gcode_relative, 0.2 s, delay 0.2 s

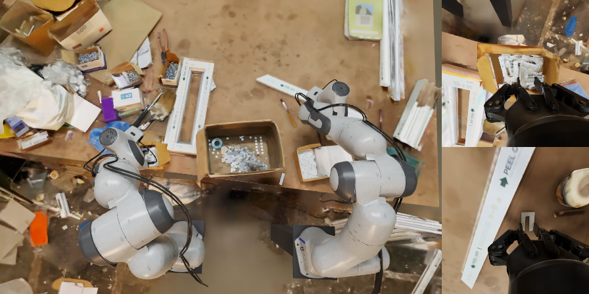R 621 -310 13, 1 0 -100, -100 -6 -1, 34. L 373 536 74, -1 -1 -100, -18 98 -1, 43. Camera 174 135 1285, 20 1 -98, 4 -100 0

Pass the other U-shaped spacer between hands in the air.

T1 G91 G1 X-7.1 Y16.7 Z43.0 A5.5 B1.5 C-5.7 S0.0
T2 G91 G1 X0.5 Y-13.2 Z34.3 A-8.4 B-0.9 C-0.4 S43.1
